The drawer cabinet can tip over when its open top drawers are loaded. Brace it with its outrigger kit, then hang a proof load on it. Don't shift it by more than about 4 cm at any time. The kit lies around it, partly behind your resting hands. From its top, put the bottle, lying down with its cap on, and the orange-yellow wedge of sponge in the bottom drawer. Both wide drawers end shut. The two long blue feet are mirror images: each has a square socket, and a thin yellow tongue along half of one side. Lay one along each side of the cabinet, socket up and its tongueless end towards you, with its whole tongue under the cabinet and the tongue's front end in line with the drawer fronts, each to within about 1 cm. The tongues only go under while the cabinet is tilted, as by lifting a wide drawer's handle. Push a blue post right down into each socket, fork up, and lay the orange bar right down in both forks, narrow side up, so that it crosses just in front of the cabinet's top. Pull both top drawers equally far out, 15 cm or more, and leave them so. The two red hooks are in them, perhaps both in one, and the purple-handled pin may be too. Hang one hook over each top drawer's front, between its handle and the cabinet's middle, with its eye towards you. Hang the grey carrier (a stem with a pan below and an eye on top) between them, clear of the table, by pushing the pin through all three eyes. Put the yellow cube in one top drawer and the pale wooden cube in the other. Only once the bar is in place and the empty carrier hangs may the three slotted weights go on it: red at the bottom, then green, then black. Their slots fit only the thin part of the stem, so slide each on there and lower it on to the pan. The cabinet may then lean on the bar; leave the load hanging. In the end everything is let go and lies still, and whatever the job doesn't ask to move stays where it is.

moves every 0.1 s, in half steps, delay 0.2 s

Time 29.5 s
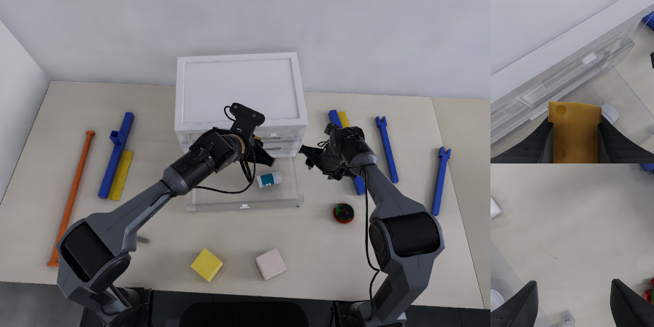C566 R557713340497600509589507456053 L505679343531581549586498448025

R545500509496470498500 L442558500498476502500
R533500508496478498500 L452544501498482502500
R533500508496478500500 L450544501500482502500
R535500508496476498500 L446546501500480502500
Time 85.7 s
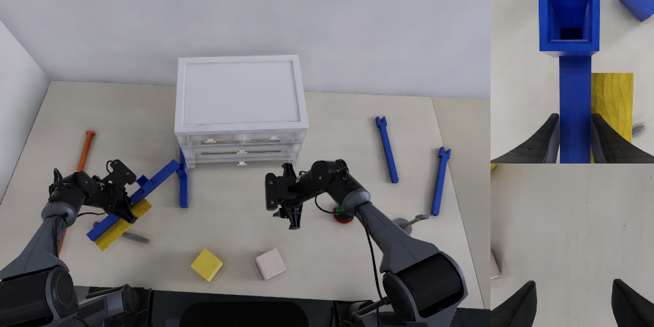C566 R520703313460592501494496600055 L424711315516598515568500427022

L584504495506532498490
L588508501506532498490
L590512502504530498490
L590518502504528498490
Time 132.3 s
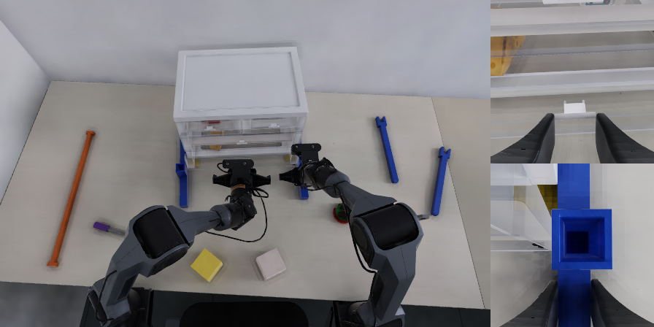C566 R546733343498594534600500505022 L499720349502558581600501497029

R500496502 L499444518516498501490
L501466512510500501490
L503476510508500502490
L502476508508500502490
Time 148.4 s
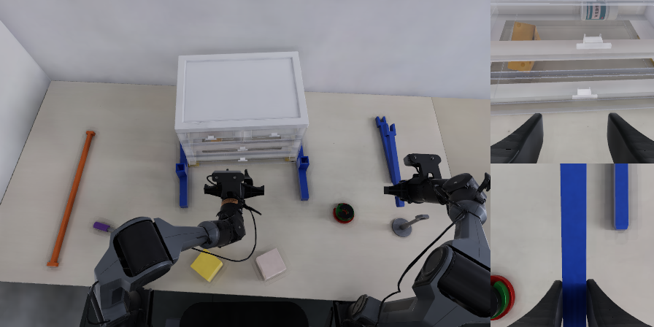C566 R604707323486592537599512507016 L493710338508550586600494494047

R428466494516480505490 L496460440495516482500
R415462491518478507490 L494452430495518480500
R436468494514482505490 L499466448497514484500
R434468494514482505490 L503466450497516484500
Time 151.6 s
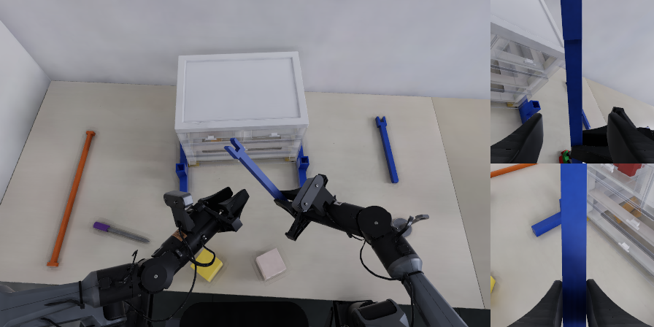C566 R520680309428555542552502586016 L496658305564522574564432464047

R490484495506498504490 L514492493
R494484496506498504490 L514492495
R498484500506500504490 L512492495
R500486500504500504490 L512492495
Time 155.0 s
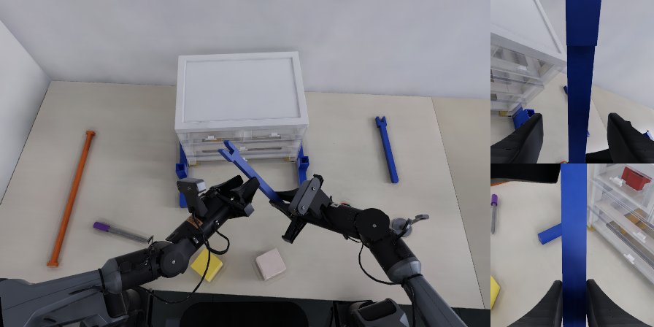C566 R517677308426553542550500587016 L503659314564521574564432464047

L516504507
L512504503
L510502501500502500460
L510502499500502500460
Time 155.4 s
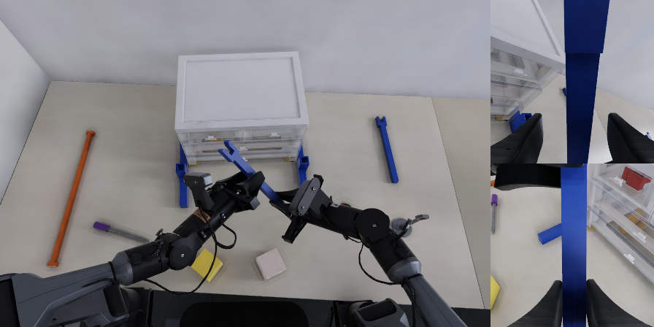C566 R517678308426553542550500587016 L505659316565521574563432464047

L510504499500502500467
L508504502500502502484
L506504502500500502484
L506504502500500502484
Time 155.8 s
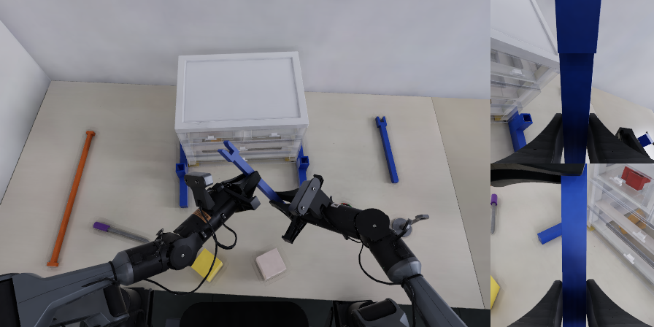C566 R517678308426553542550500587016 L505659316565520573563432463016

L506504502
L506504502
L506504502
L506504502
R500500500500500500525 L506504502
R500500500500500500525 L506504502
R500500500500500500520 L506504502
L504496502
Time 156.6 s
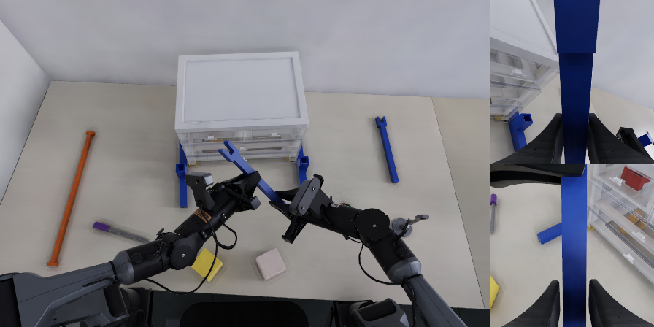C566 R517677308426552542550500587037 L505660316565521573564432463016

L502492500
L502492500
L502492500
L502492500
L502492500
R514492493 L502492500
R527482484 L502492500
R533478478 L485498511502496504490
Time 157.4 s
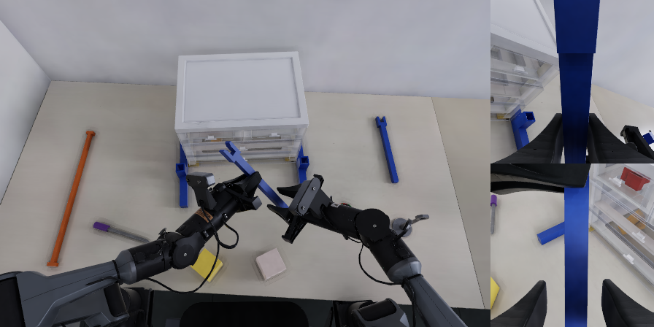C566 R518677308426552543550500586040 L506661316565522573564432463016

R530482474 L467506520503490512490
R521490481 L444514533505484522490
R513494485 L428520542506478526490
R507496492 L434518536505482524490
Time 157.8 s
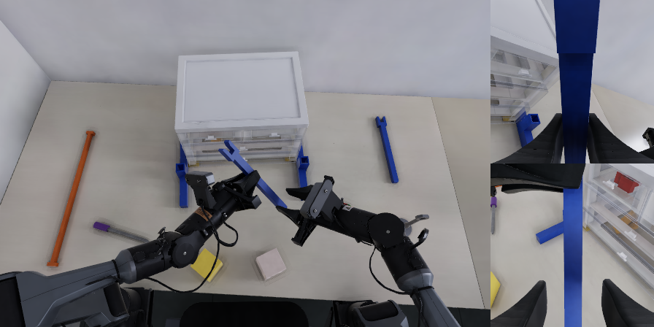C566 R523673305426552544551499586040 L503662319561524576569437465016

R500500498498502494505 L430522534506482526490
R492502502497504490505 L424524539506480528490
R490502507497506488500 L428522536506480526490
R487502513501510486500 L424522539506478526490
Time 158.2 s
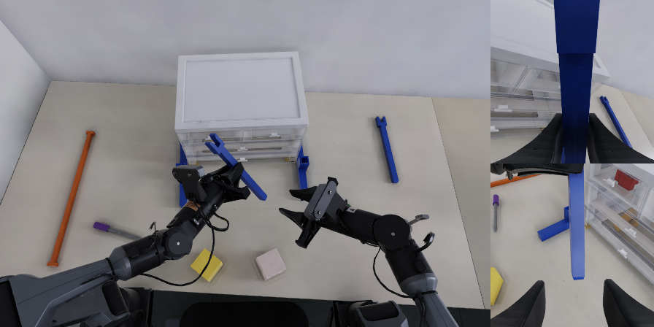C566 R523673304427554543551500586044 L493665325549529582580448470016

R481504517503512484500 L420522541508476528490
R481504519503512486500 L426522537506478526490
R479506523505514488500 L422524539506478526490
R478512525505514488500 L420528541506478528490
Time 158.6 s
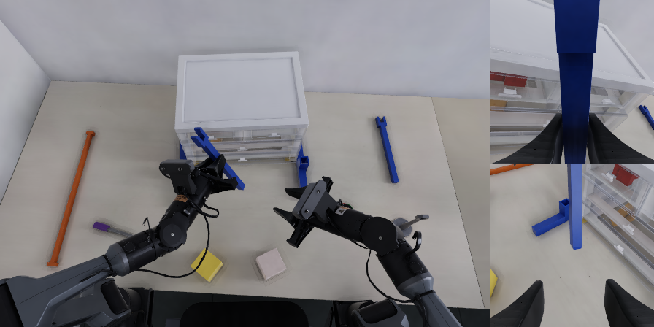C566 R520673306434558547554494584044 L482667332535532588590461479016

R478512525505512490500 L428530536506480528490
R476512528507512492500 L426530537506480530490
R472512528510510493500 L424528539506480532490
R472512528510510495500 L430526536506482530490
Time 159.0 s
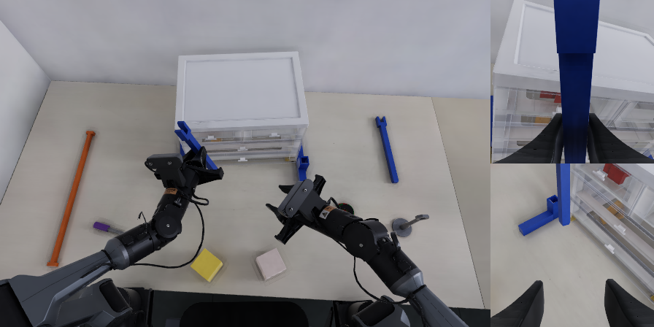C566 R517675308440561552559489580044 L471671338520533592596474489016

R464516530512508499500 L428526538506480530490
R454518535512506505500 L424526539506480532490
R458516531510504507500 L436524532506482528490
R450526533511504511500 L447530523505486522490
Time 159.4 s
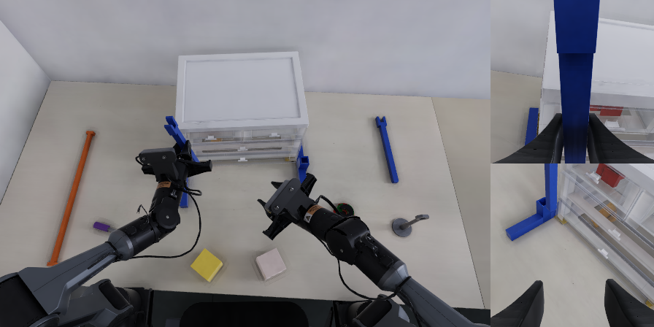C566 R512677312443558558563484576044 L460674345504532595599489499016

R442538536511504513500 L459538519505490518490
R448536531511504513500 L471534512503494512490
R450536531511502515500 L480530505502496506490
R448534535513498517500 L488528501
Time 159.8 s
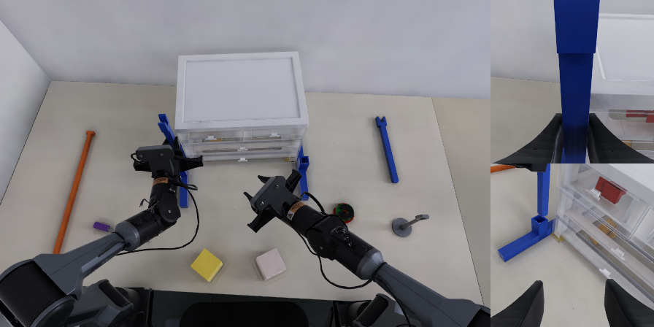C566 R503682318441551563566485574044 L453679348495530595600500506016

R448534533511492515500 L492520498
R452530529511486515500 L492514498
R461526524509480515500 L492506498
R468520526507476516500 L492504498
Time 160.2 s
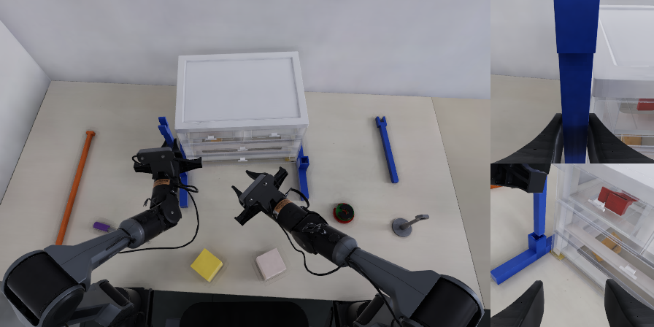C566 R496687323437543564565486574044 L453682349494529595600500506016

R472518526503472516500 L492504498
R471516524501470516500 L492506496
R475514522499468516500 L492506496
R479512517497468514500 L492506496
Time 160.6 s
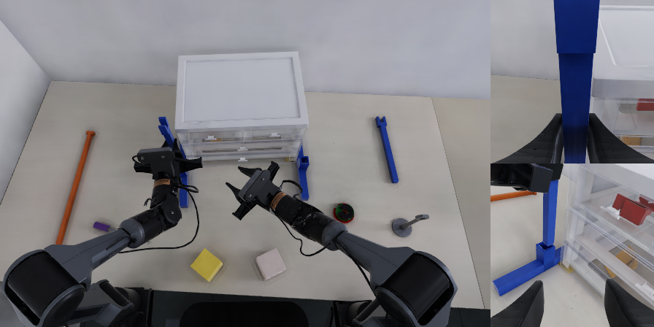C566 R492691329426536557557489581044 L453682349494529596600500506016

R485510511497472510500 L492504498
R489510509496474508500 L492504498
R490510507494474508500 L494504498
R493510508494474508500 L496504498
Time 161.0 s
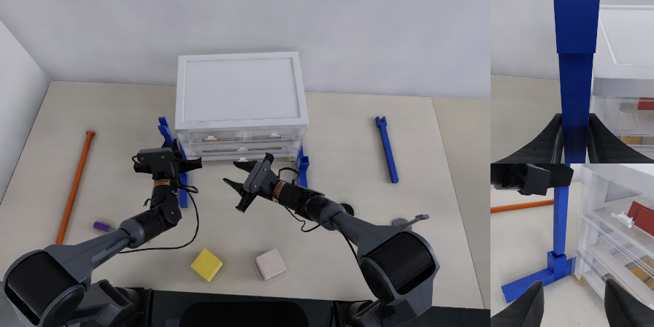C566 R490693332417532546546493589044 L453682349494529596600500506016

R494508504494480506500 L496504498
R496508502494480506500 L496504498
R498508502494480506500 L494504498
R500508500496484504500 L494502498
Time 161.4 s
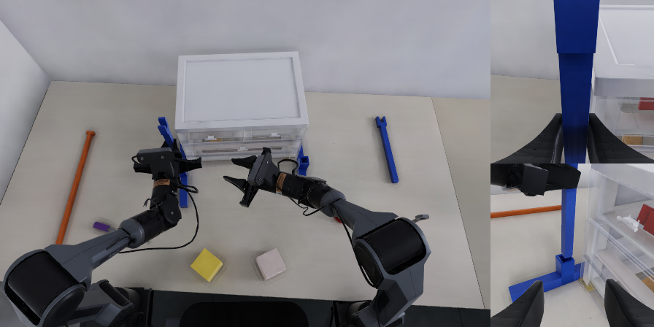C566 R490693334411529536536496593044 L452682349494529596600500506016

R500508498496488502500 L496502498
R498508496496492502500
R498506496496494502500
R500506496
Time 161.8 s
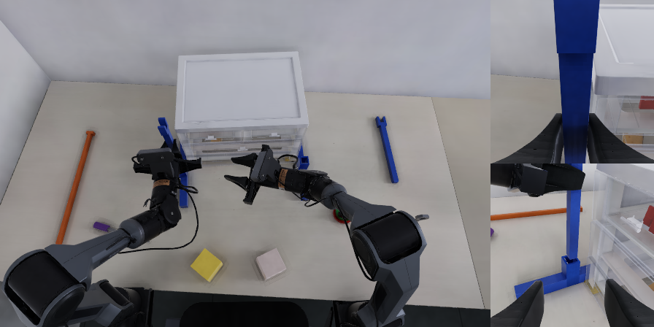C566 R490694335409528530531498595044 L452683349494529596600501506016

R500506496
R500506498
R498506498
R498506498
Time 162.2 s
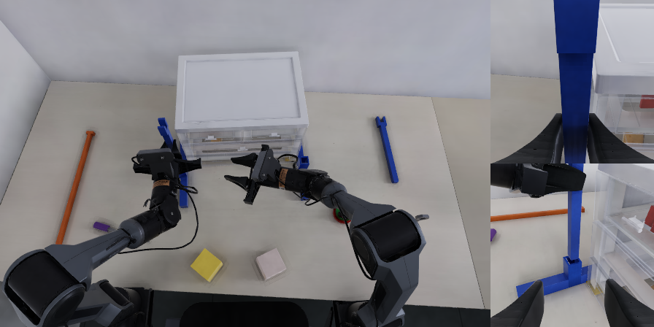C566 R490694334409528529530498595044 L452683349494529595600501507016

R498506496
R500506496
R500506496
R498506496
R500506496
R500506496
R498506496
R498506496
R500506496
R500506496
R498506496
R500506496
R500506496
R498506496
R498506496
R500506496
R500506496
R498506496
R498506496 L500502500
R498506496 L498506498502500502490
R500506496 L498508498
R500506496 L498508498
R500504498 L500508500
R500504498 L500508500
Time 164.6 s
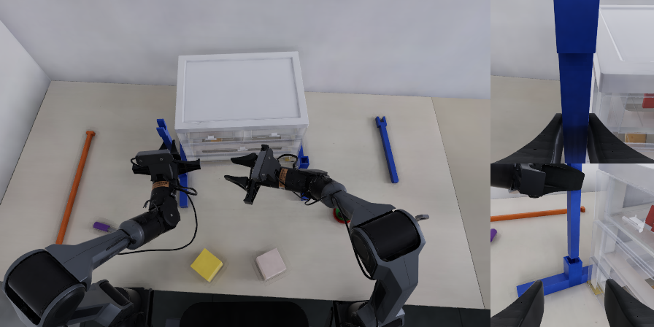C566 R490694334408528529530499595044 L451683348493527596600501507016

R500504498 L502508500
R500504498 L502506500
R500504498 L502506500
R500504498 L500506502
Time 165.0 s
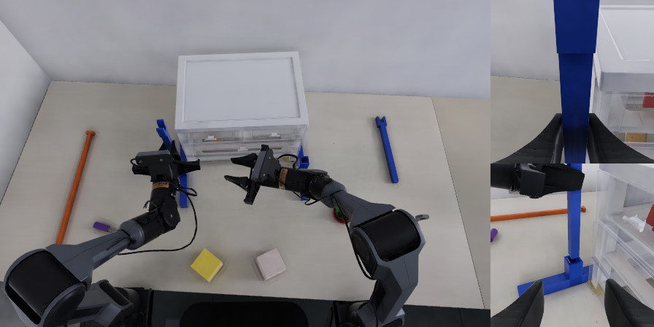C566 R490694334408528529530499596044 L451683348493527596600501507016

L500506502
L500506500
L502506500
L502506500
L500506500
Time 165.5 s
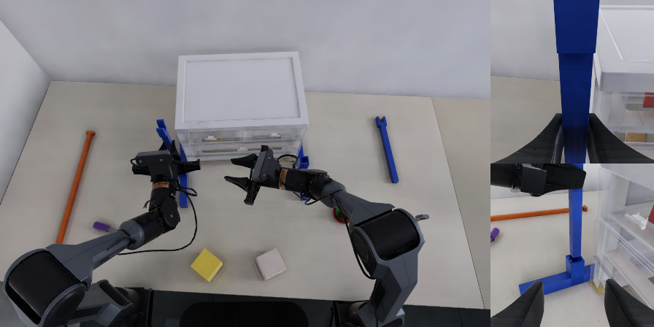C566 R490695334408528528529499596044 L451683348493527596600501507016

L500506502
L500506502
L502506500
L502506500
L502506500
L500506502
L500506502
L500506500
L502504500
L502504500
L502504500
L500504502
L500504502
L500504502
L502510502
L502516502
L502518502
L502520500500502500490
L502520500
L502522500
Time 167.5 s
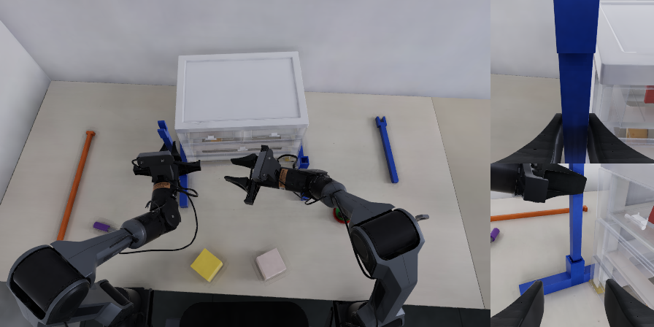C566 R490695334408528528529499596044 L452685348493528596600501507016

L500522500
L502522502
L502520502
L502520500
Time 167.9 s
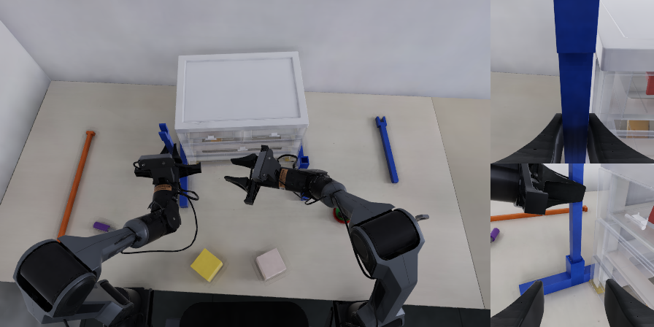C566 R490695334408528528529499596044 L451688348494527596600502506016

L500520500
L500522500
L500520500
L502520500
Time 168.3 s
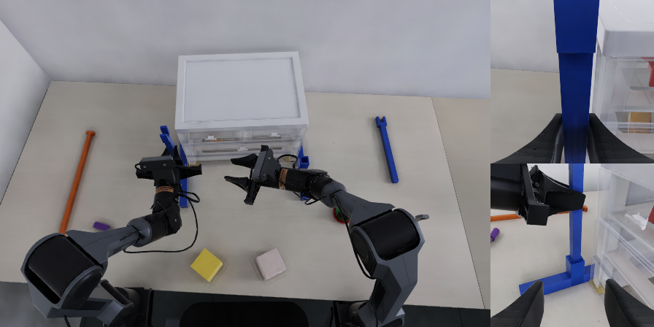C566 R490695334408528528529499596044 L451691348494527596600501506016

L502520500
L500522500
L500522500
L500520500
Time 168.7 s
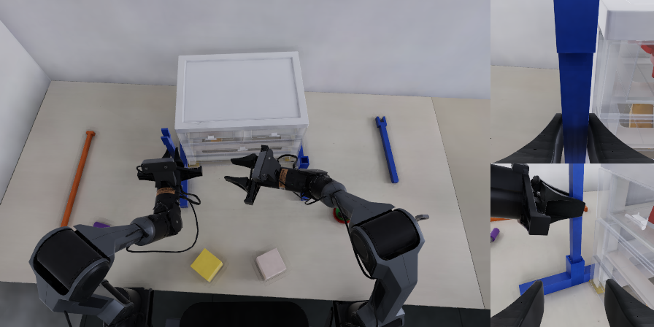C566 R490695334408528528529499596044 L451694348494528596600501506016

L500520500
L500520500
L500520500
L500520500
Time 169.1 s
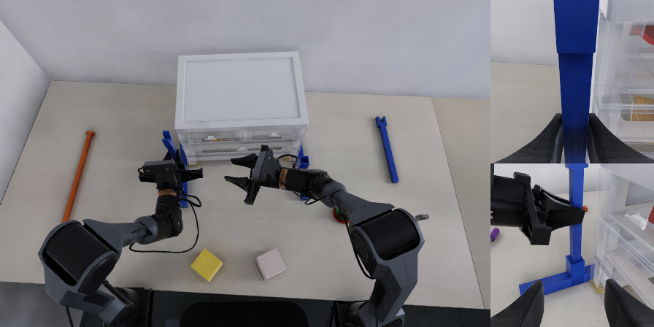C566 R490695334408528528529499596044 L451697348494528596600501506016

L500518500
L500500500
L500500500500500500490
hold
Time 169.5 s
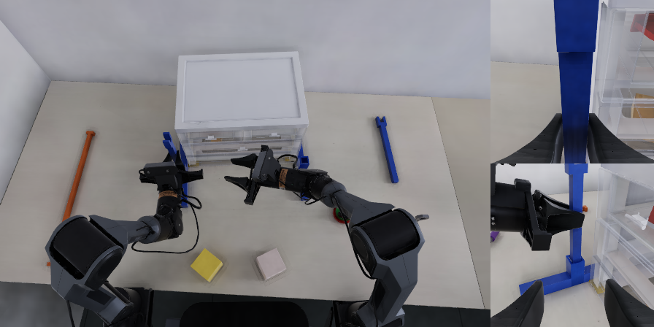C566 R490695334408528528529499596044 L451698348494526596600501506016

hold
R510504507500508496500 L500502500498500500532
R521508513500516494500 L500502500498500500532
R541516522497528488500 L500502500500500500526
R558520529497538484500 L502502500500500500506
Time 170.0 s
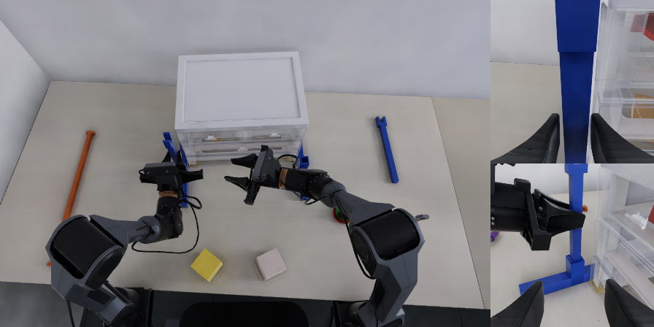C566 R490695334409529529531500595044 L451698348494526596600501506041

R570520534497544480500 L502496474
R576522533497546478500 L503492448
R580522533495546478500 L495482426494502500500
R582522531495546478500 L481474419490504501500
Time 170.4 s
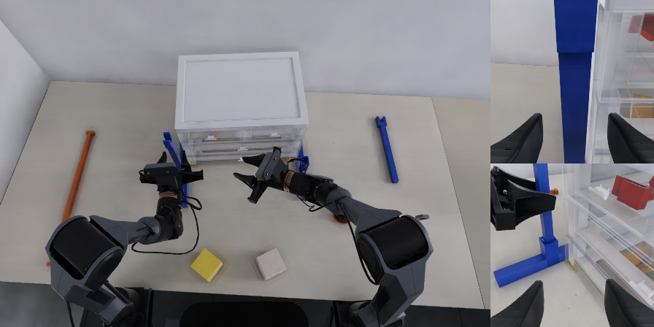C566 R500699339420538546549498587044 L452697345495526597600501505047

R561514520495532484500 L482482441488504501500
R567514518495532484500 L477490449482508501500
R575516519493536482500 L473488452478512501500
R589518521491542479500 L469488452476512501500
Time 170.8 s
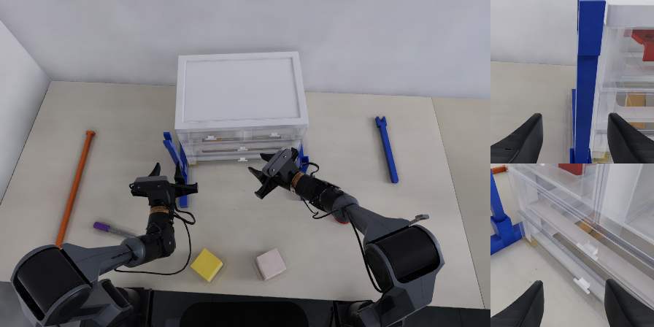C566 R510702343434546559565495576044 L449692335497528596600500503047

R598520522489544479500 L471492456478512503500
R573514514491530485500 L482502469482508503500
R573514510489528485500 L491508479486506501500
R579514509487528483500 L495508484488504501500
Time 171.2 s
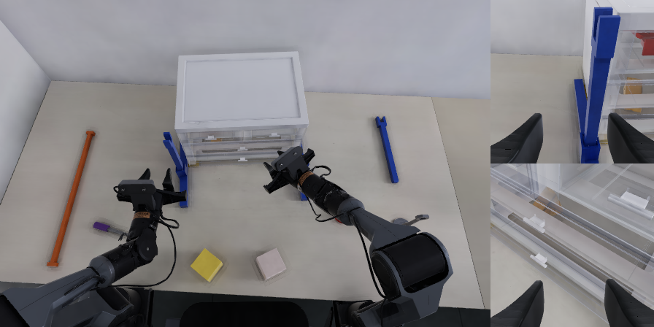C566 R523704347454555569579491560044 L444687329501536593600502498047

R575512509487526485500 L497508486490504499500
R579510513487526485500 L499508488492504500500
R581506517487524485500 L502508492492504498500
R583504519489524483500 L502508492494504498500
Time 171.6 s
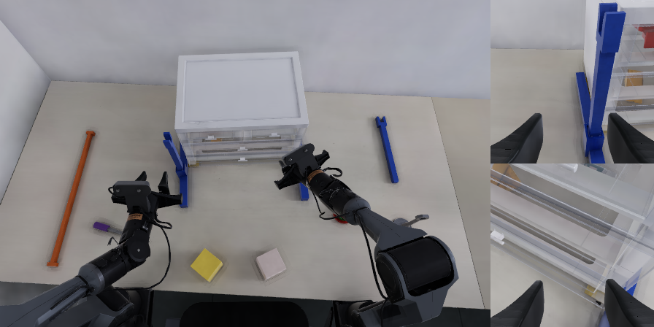C566 R535708348468564570586488550044 L443687328503538592600502497047

R585504521487526483500 L502508492494504498500
R588506523487524483500 L504508494494502498500
R590508523485524483500 L506510494494502498500
R565512514487518489500 L506510496494502498500
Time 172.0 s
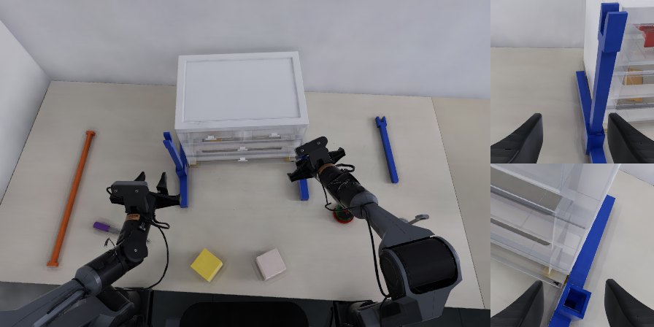C566 R548708352483570570591483539044 L442687327503539592600502496047

R563514512485516489500 L506508496
R569514516485518489500 L506508496
R583516521483520487500 L508508496
R565514512485516491500 L508506496
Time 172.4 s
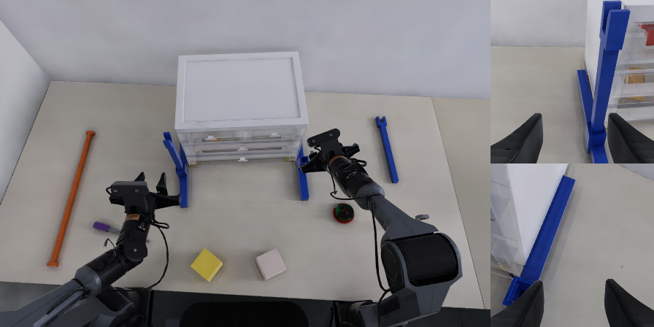C566 R559709356495575566593480530044 L442687327502539592600502497047

R563514512484514493500 L506508496
R567514516482516495500 L508506496
R579516521480518495500 L508506498
R561514512484514497500 L508506498
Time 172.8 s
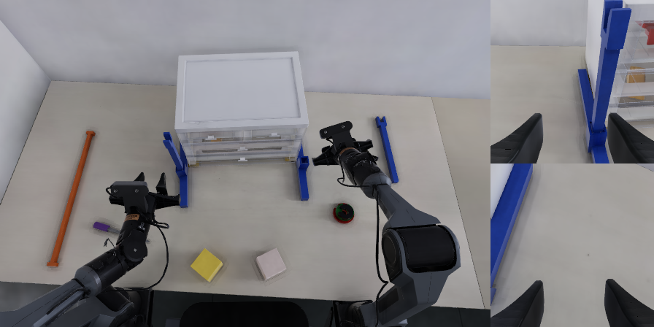C566 R571711359504579561595477523044 L442687327502540592600502497047

R559514510484512501500 L508506496
R565514514482512503500 L508506496
R577516519480514505500 L508506498
R557512511484510505500 L508506498
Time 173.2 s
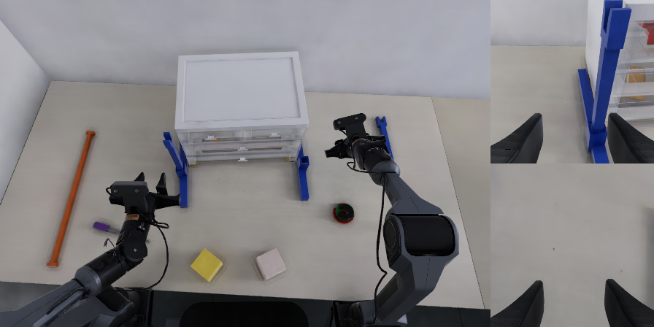C566 R582712363510584554596478516044 L442687327502540592600502497047

R557514507484508507500 L508506496
R561516508483508511500 L508506496
R575518513483508513500 L508506498
R555514507487506511500 L508506498
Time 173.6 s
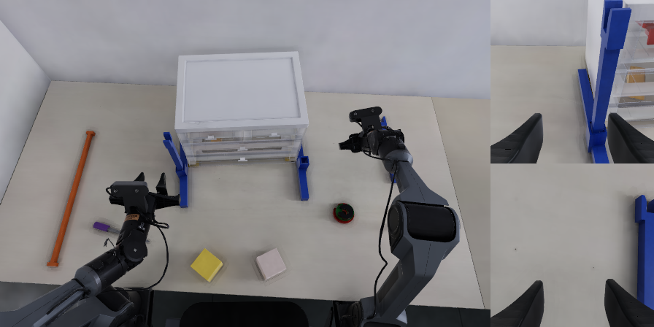C566 R593714366511588547598482511044 L442687327502540592600502497047

R554514505489504511500 L508506496
R552514505489504513500 L508506496
R555512507489504513500 L508506498
R548512503491504513500 L508506498
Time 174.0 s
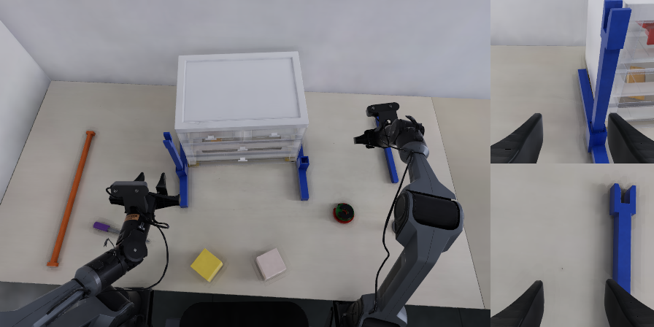C566 R605717369508591541599488507044 L442687327502540592600502497047

R536510500493502512500 L508506496
R526508498493500510500 L508506496
R520506499494500508500 L508506498
R514504497494498508500 L508506498
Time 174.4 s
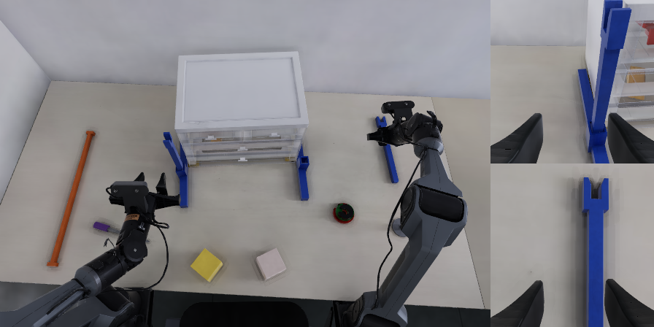C566 R613718370504592538600494504044 L442687327502540592600502497047

R512504497496498506500 L508506496
R510504497496498506500 L508506496
R504502498496498506500 L508506498
R504502498496500506500 L508506498
